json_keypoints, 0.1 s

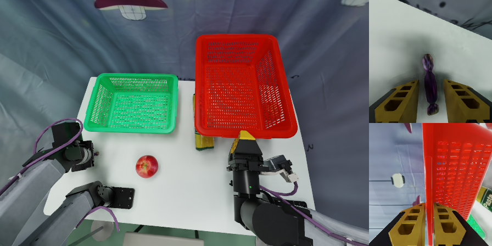R 198 -124 245, 100 -1 0, 0 0 -100, 8. L 142 429 17, 8 43 -90, 96 21 19, 35. Camera 93 6 612, 34 5 -94, 7 -100 -3
{"right": {"points": [77.8, -123.0, 244.9, 197.8, -124.4, 258.8, 197.8, -124.5, 230.9]}, "left": {"points": [132.7, 377.7, 124.8, 168.9, 435.1, 21.9, 115.8, 423.2, 11.6]}}

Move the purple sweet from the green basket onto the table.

{"right": {"points": [77.0, -122.2, 245.8, 197.0, -122.5, 255.8, 197.0, -122.5, 235.8]}, "left": {"points": [133.1, 377.3, 126.2, 168.0, 434.4, 22.6, 113.5, 422.3, 13.1]}}
